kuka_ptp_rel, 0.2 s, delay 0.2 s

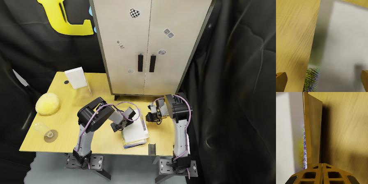R joints 13 131 51 8 -31 5, 336 -93 88, 15 56 -82, 27 -82 -51, 0. L joints -40 117 45 -6 -16 -72, 276 87 115, 34 9 -94, 53 -84 11, 94. Camera -140 -31 1123, 57 2 -82, 5 -100 2

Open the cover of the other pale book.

R: PTP_REL {A1 0.91, A2 0.36, A3 -0.12, A4 0.93, A5 0.26, A6 0.95}
L: PTP_REL {A1 -0.09, A2 1.37, A3 0.22, A4 1.08, A5 -0.02, A6 -0.08}
L: GRIP(94.4)
